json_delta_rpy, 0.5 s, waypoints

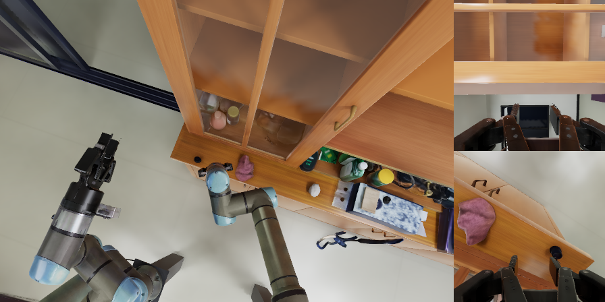R 556 178 122, 29 18 -94, -52 85 0, 47. L 434 379 682, 100 0 0, 0 0 -100, 45. Camera 338 52 1363, 24 8 -97, 33 -94 0

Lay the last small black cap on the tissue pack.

{"right": {"position": {"x": 5.9, "y": 92.7, "z": -56.8}, "rotation": {"roll": 0.0, "pitch": 0.0, "yaw": -1.1}}, "left": {"rotation": {"roll": -0.5, "pitch": -0.5, "yaw": 0.0}, "grip": 0.51}}
